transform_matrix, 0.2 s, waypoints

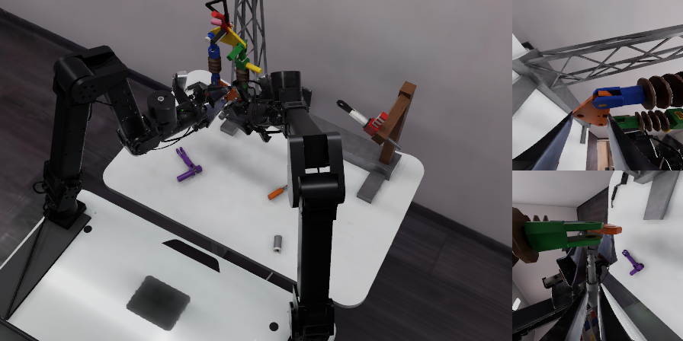R 340 80 209, 0 88 -48, -2 -48 -88, 14. L 409 124 176, 92 -38 -8, -1 -23 97, 49. Camera -399 -397 1233, 51 27 -82, 48 -88 0
right matrix: 1.000 -0.020 0.002 0.340 -0.011 -0.476 0.879 0.080 -0.017 -0.879 -0.476 0.209; gripper: 0.014
left matrix: 0.387 -0.013 0.922 0.409 0.897 -0.227 -0.380 0.124 0.214 0.974 -0.076 0.176; gripper: 0.049

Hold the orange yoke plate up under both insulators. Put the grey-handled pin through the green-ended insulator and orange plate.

right matrix: 1.000 -0.019 0.003 0.342 -0.012 -0.475 0.880 0.080 -0.015 -0.880 -0.475 0.209; gripper: 0.000
left matrix: 0.391 -0.013 0.920 0.408 0.895 -0.228 -0.384 0.123 0.215 0.974 -0.077 0.176; gripper: 0.008
